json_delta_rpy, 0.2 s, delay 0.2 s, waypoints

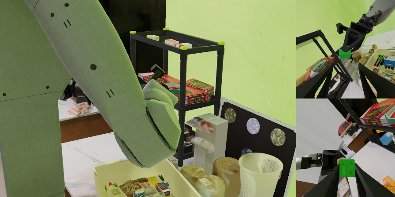R 408 92 329, 17 96 -21, 67 -27 -69, 34. L 364 156 320, 58 -81 9, -70 -55 -46, 58. Camera -230 -984 743, 51 79 -34, 84 -55 0

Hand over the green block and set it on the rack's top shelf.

{"right": {"rotation": {"roll": 0.1, "pitch": -0.2, "yaw": -0.1}, "grip": 0.25}, "left": {"position": {"x": 21.9, "y": -29.8, "z": 6.0}, "rotation": {"roll": -0.1, "pitch": 0.5, "yaw": 0.7}}}
